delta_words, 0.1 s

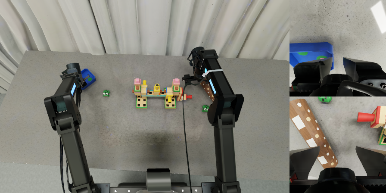R 272 829 470, 17 98 5, -98 17 -2, 76. L -418 892 492, -38 87 31, -71 -6 -70, 25. Camera 936, -2 90 43, 100 2 0

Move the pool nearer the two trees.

R right 15 down 3 away 20 tipaway 3 ccw 7 tipright 11 open 1 L right 6 up 9 away 10 tipaway 2 cw 1 tipright 2 open 1
